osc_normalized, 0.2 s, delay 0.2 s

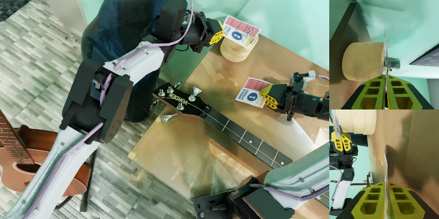R 268 -406 32, 64 61 -47, -34 -32 -88, 2. L 466 -317 84, 5 -100 -9, 6 -8 99, 1. Camera 56 -12 545, 37 -17 -91, -20 -98 10

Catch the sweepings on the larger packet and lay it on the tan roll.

[0.000, 0.000, 0.000, 0.000, 0.000, 0.000, 1.00, 0.000, 0.000, 0.000, 0.000, 0.000, 0.000, 1.00]
